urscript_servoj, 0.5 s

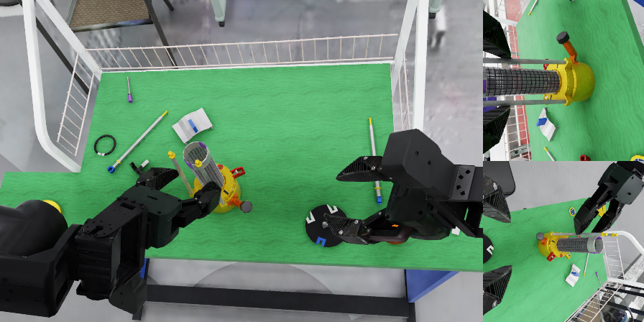R joints -63 -93 81 -125 -57 16 39, 377 -204 224, 22 73 -65, 96 -28 0, 57. L joints -90 39 -122 -135 -69 10 -70, 422 21 174, 69 -20 -69, 28 96 0, 62. Camera 160 -200 874, 38 19 -91, 10 -98 -16
servoj([-1.0929, -1.6280, 1.4121, -2.1860, -0.9879, 0.2731, 0.6847]) # right
rq_move(100) # right
servoj([-1.5634, 0.6808, -2.1299, -2.3552, -1.2104, 0.1808, -1.2242]) # left
rq_move(88) # left

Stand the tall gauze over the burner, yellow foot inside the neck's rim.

rq_move(99) # right
servoj([-1.6955, 0.8205, -2.2043, -2.3433, -1.2832, -0.0534, -0.8684]) # left
rq_move(198) # left
